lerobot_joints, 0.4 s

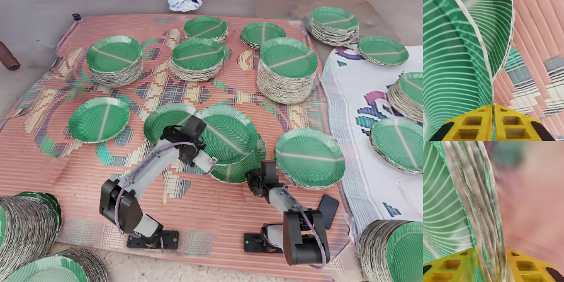R joints 5 67 20 -6 -17 71, 266 -159 40, 55 34 -76, -67 -37 -65, 23. L joints -30 83 77 -62 1 96, 281 62 193, 31 -20 -93, -74 56 -37, 2. Camera -185 -5 982, 57 2 -82, 3 -100 0
{"right_j1.pos": 4.7, "right_j2.pos": 67.3, "right_j3.pos": 20.4, "right_j4.pos": -5.6, "right_j5.pos": -16.8, "right_j6.pos": 71.2, "right_grip.pos": 25, "left_j1.pos": -30.3, "left_j2.pos": 83.1, "left_j3.pos": 77.1, "left_j4.pos": -62.3, "left_j5.pos": 1.0, "left_j6.pos": 96.0, "left_grip.pos": 2}

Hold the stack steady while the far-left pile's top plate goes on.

{"right_j1.pos": 4.7, "right_j2.pos": 67.3, "right_j3.pos": 20.4, "right_j4.pos": -5.6, "right_j5.pos": -16.8, "right_j6.pos": 71.2, "right_grip.pos": 23, "left_j1.pos": -34.6, "left_j2.pos": 86.0, "left_j3.pos": 79.8, "left_j4.pos": -61.8, "left_j5.pos": 2.2, "left_j6.pos": 94.6, "left_grip.pos": 0}
